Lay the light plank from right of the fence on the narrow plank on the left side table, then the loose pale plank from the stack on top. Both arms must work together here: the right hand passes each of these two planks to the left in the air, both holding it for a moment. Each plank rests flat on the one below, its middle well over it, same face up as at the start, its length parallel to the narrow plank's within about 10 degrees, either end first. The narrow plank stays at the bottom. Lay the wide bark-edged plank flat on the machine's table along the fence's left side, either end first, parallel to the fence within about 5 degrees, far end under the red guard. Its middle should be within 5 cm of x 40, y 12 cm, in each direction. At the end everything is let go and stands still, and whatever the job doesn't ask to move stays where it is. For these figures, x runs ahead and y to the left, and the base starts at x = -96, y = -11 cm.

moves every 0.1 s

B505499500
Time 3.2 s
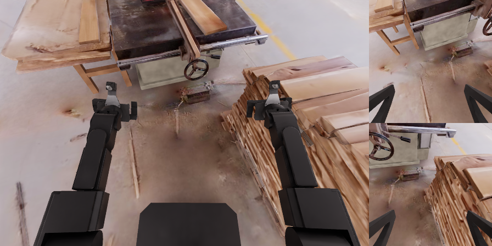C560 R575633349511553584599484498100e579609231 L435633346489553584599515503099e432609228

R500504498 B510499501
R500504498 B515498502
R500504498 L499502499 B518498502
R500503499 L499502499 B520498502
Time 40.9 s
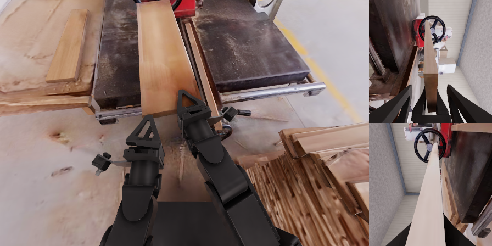C560 R500582321465495593499600505021e560610219 L483583303502496600501400496049e454600184

Re512501509 L509499529e495519540
Re514501511 L503500517e480512529
L505499515502503502500
R502503498 L502502515
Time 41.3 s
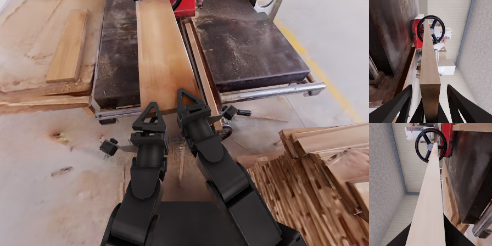C560 R499581322465494593499600506021e563610221 L485582310501496600501400496049e453605194

R502503498 L502502517
R502503498e512500507 L500499512e486506520
R502503498e513500508 L500502509e483505518
L502501509500503502500
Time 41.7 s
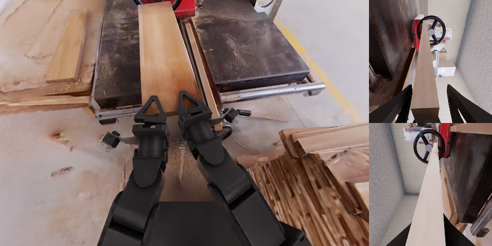C560 R500583321465496594500600504021e566610222 L485582314500496600500400496049e451607201

R499497502 L502502509
R499496502 L501500509
R499497501 L501502509
Re507500508 L500501510e488503516
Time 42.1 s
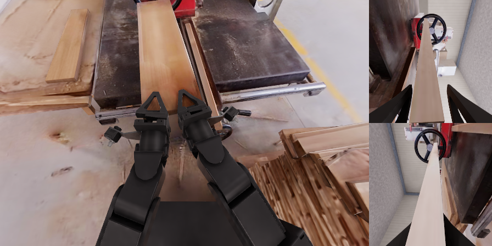C560 R500582321465495594499600505021e566610223 L485582317501496600500400496049e450608204

Re508500508 L500501508e486503515
L501500505501502502482
R502503500 L502502501500501501482
R502503500 L502503501500501501492
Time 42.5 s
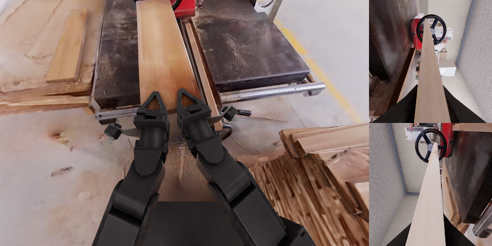C560 R500581321465494593499600506021e567610224 L485582319501496600500400496030e448608207

R502503500 L502503501
R501503500 L501503501
hold
L500500501501501500469
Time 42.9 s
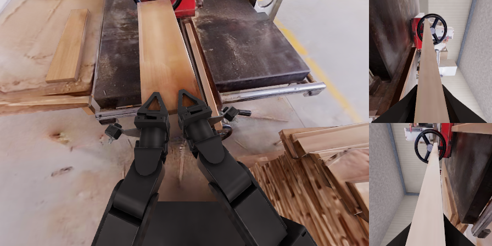C560 R500582321465495594500600505021e568610224 L485582319501496600501400496031e448608207

L501500501500501500469
L500501500500500501479
L500500500500500500479
L500501500500500500479
R499501500500500500534
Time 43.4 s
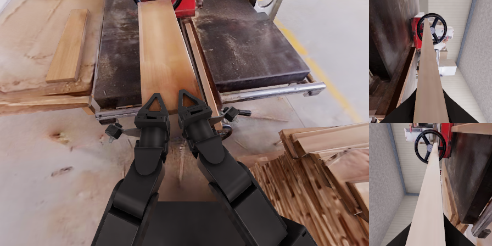C560 R500582321465494594499600506024e568610225 L485582319502496600500400496021e447608207

R499501500500500500534
R499502500499500500528
R499507500498500499507 L500497500
R499506500 L500494499
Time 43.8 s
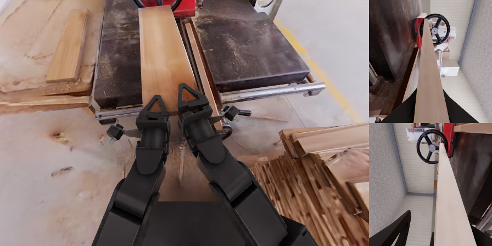C560 R500580321465493594499600507056e568610225 L485585319501498600501400498021e447608208

R500506500 L500494499
R500506500 L500495499
R500506500 L500495499
R500506500 L500495499
R500506500 L500495499
R500505500 L500495499
R500505500 L499496499
R500505500 L499496499
R500505500 L499496499
R499505500 L499497499
R500505500 L499497500
R500506500 L499497500
R500506500 L499498500
R500506500 L499498500
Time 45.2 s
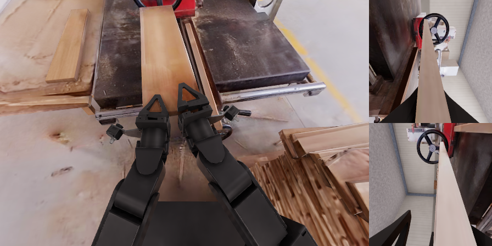C560 R500580321465493594498600507055e568610225 L485584319502498600501400498021e447608207

R500506500 L499498500
R500505500
R500504500
R500503500
R500503500
R500503500
R500502500
R500502500
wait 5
R510502489 L487501499
R520503477 L474502497
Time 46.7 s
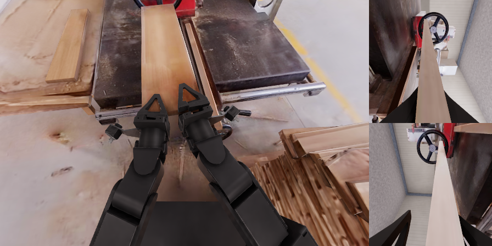C560 R501580320465493594499600507055e569610223 L484583319504497600499400497021e445608207

R523503474 L469503496
R524501473498501500500 L463504496500498502490
R527496475499503501500 L463503496
R524495479500503501500 L471502496
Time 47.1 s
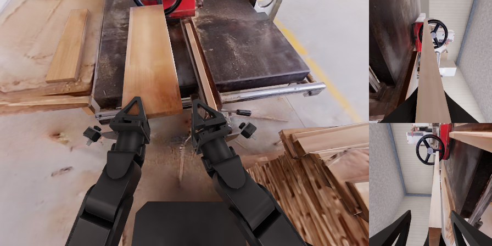C560 R509582309466496594499600504055e577607212 L471584317504497600500400497021e436605202

R524500482498507501500 L468503496501498502490
R527499484498511501500 L464502496
R521498485498508501500 L469505497
R521500487497510501500e491495470 L466507497499498503490e488492487
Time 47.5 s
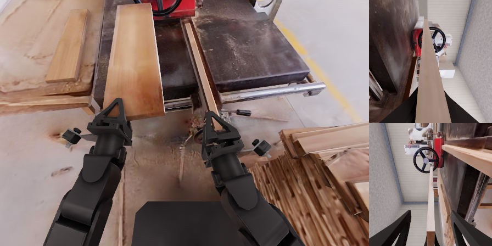C560 R517584303477500597499600500055e578605201 L461584316504495600500400495021e429601198

R527499488497515501500e485494468 L464506496e488491485
R521500489497512503500 L467507497
R519500488497512502500 L464509499498497503490
R527500488497516501500 L462510499
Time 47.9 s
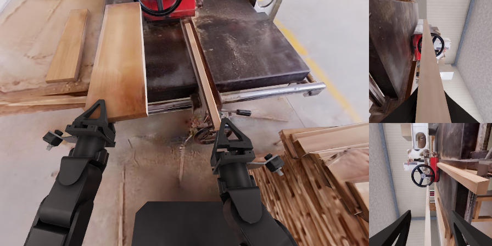C560 R526586299496505600498600495055e574603192 L450584315504494600499400494021e424598194

R519498489498512502500 L468509499
R520501488497512501500 L464510500499498502490
R527501488496516501500 L461510502
R520499489497511502500 L467510502498498503490
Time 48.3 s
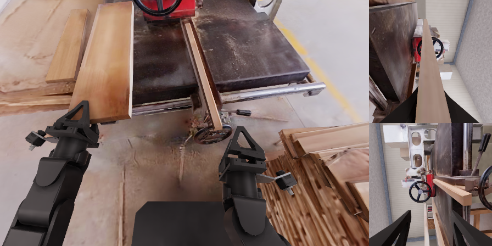C560 R533588294513511599495599490055e568600184 L439585315506493600499400493021e419595192

R520500488497511502500 L463512504498497503490
R528501487497516501500 L460512505
R521500489498512501500 L467509504498498502490e494497499
R520501489497512501500e495496492 L464510506498497502490e496499502
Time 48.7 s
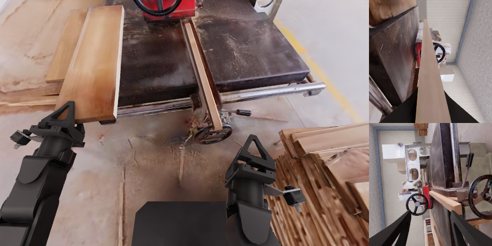C560 R540590290526516595492599486055e564597178 L430587317506494600501400494021e415593192

R529501487496517501500e496496492 L460510509500497500490
R518499491498510502500 L467507509500496500490
R521501489498510502500 L463506513500496502490
R530503485497514502500 L460505516
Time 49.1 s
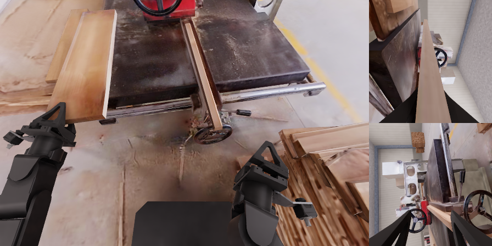C560 R549591286544521587488598483055e563596176 L420591319506495600500400495021e413592194

R525502488498511501500e504496494 L467503514e498505513
R525502489499510501500e510497496 L464504515500497501490e502508515
R531502489500511501500 L462505517501497500490
R527501490500510501500 L467506515501496500490
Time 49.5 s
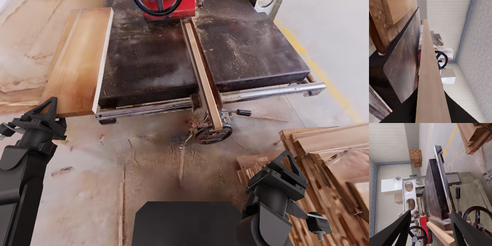C560 R558593282555524580483597482055e564594173 L413592324508494600501400494021e412593199

R528503488499509501493 L466508515500496500490
R533505487499510502493e514493492 L464508518500497500490e500507521
R533502488500510500500e517494494 L465505519500497500490e502508523
R532501491501506499494 L463503519501495500490
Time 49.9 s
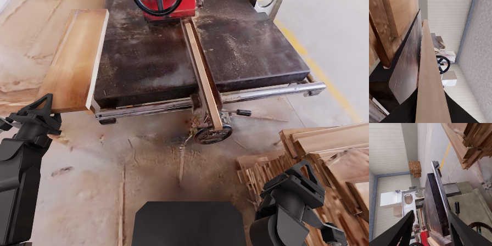C560 R570596277565527571478596484046e567592170 L404595331507494600501400494021e411595207

R535505488501508502493 L464507519501496499490
R537505486500508500500 L467511520500497499490
R536506488500507500494 L466510520499497500490e499504526
R537506488501507501494 L467507520e499504527
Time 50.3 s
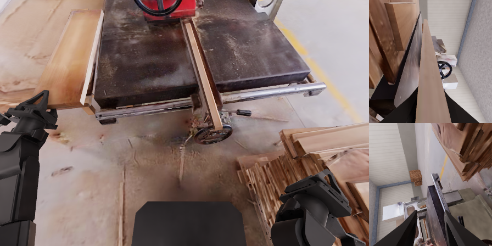C560 R583598273571529564472595489036e571588166 L396600338508495600501400495021e411597214

R539508488500507500500 L466504521501496499490
R525507491499504499500 L472502513501496499490
R525507492499504499493 L471503512500496500490
R531509490500505501493 L469504514
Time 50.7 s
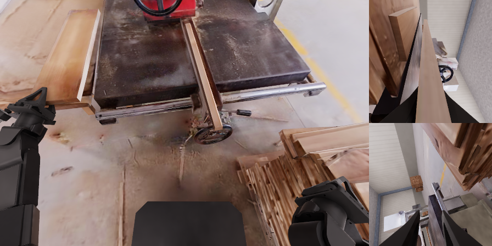C560 R594601270574530560469595492029e573585164 L390603343507494600501400494021e411597222

R538508488500506499500 L466503519
R527506491499504499500 L472500515e497499523
R521506493499503500494 L476501512e498499520
R520505493500503501494 L478502510501498498490
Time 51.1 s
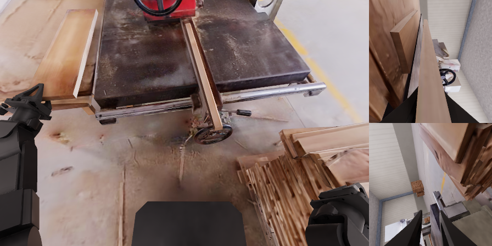C560 R603603267577531556467594494022e576583162 L385604348508495600503400495021e409596229

R521504492500503499500e496497495 L478502510501497497490
R517504494500503499500e492499496 L478500509500497498490
R514505493500504500500 L480498507501497499490
R510504495 L481495506
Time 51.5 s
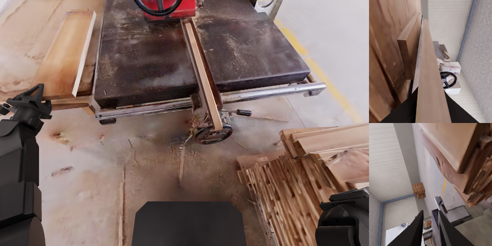C560 R609604265579530554467594495020e576582161 L382606350506495600501400495021e409596232

R510503496500502501500 L482494506
R510503496e491502499 L483495506
R510502496499502499500e488503499 L483495506
R510502494500504500500 L484495507
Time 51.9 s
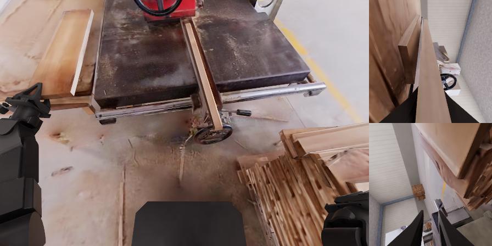C560 R612605264579531552466594495020e573582160 L380607352505494600501400494021e409595235

R506502497 L486494505
R504501498 L487494503
R502501499e494502500 L488493502
R502501499e494502500 L488494503
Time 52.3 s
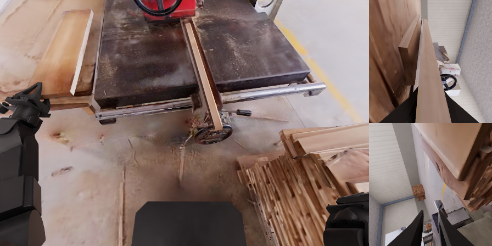C560 R613606263579531552466594496020e573582160 L379607352505494600501400494021e408595236

R501501498 L488493503
L488493503
L491493502
L494496501
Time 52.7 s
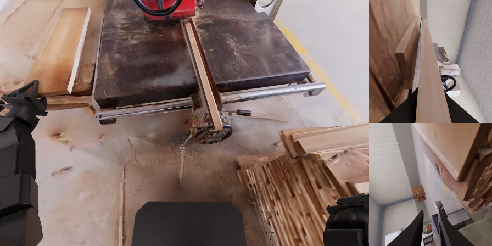C560 R613606263580531551466594496020e572582160 L377605353505494600502400494021e407594237

L497500500
L497501499
L497500499
L498499499
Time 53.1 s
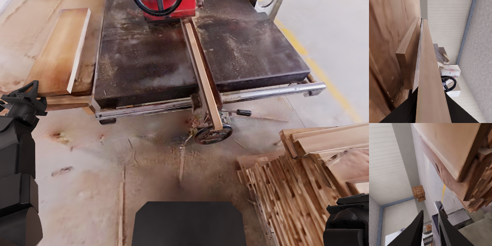C560 R613606263580531551466594496020e572582160 L377606353505494600502400494021e407594237

L498499499
hold
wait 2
L499508500499500499490
L499514500
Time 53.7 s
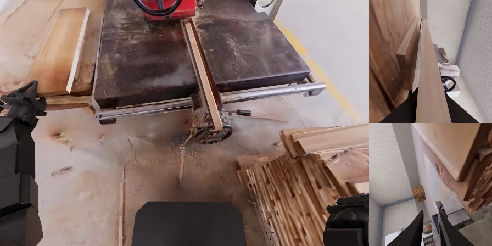C560 R613606263580531551466594496020e571582160 L376606353504494600501400494021e407594237

L499515501498500499490
L501516501497500499490
L503514501
L504513502497501500490
